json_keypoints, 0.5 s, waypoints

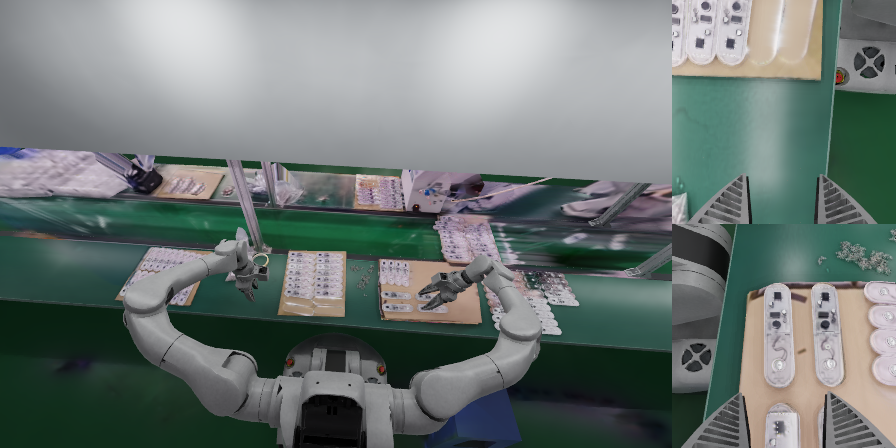R 476 -374 103, -2 47 -88, 100 3 0, 63. L 446 378 120, 0 0 -100, -100 -4 0, 53. Camera -99 -4 1255, 65 3 -76, 7 -100 2
{"right": {"points": [478.4, -430.9, 208.9, 434.9, -375.5, 103.3, 517.8, -372.7, 103.2]}, "left": {"points": [446.1, 377.9, 239.9, 410.2, 376.3, 119.8, 482.8, 379.5, 120.0]}}

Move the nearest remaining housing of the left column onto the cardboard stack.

{"right": {"points": [485.9, -474.6, 241.8, 431.4, -433.6, 129.9, 536.8, -431.4, 129.0]}, "left": {"points": [446.0, 378.1, 240.0, 409.7, 376.5, 119.8, 483.5, 379.6, 120.2]}}
